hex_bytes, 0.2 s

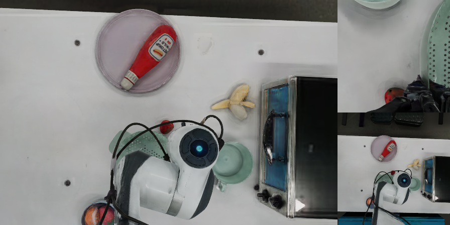R 49 962 -57, -5 100 -8, -60 -9 -80, 3. Camera 1066, 3 100 4, 100 -3 0

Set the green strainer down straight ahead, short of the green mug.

8587FB854800800800FEC
